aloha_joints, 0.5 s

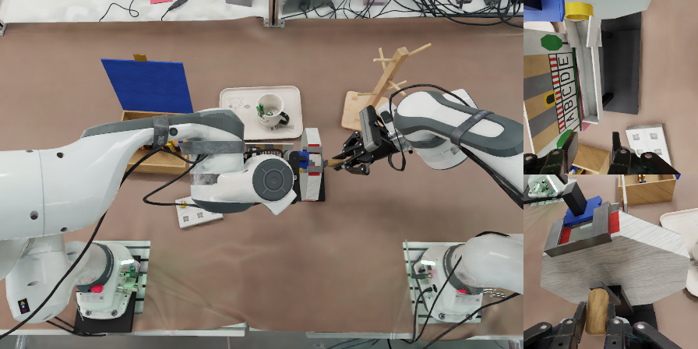R joints 0 -22 36 -157 79 129 -109, 281 -181 204, -12 67 -73, 98 -1 -18, 23. L joints -70 -2 -2 -128 25 121 4, 230 73 247, 35 15 -92, -94 3 -35, 37. Camera -43 27 1046, 32 1 -95, 0 -100 -1
[-1.228, -0.041, -0.029, -2.233, 0.431, 2.104, 0.072, 0.44, 0.004, -0.379, 0.624, -2.744, 1.373, 2.252, -1.902, 0.27]

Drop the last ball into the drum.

[-1.219, -0.210, 0.011, -2.505, 0.466, 2.229, 0.105, 0.44, 0.007, -0.396, 0.621, -2.750, 1.370, 2.245, -1.890, 0.00]
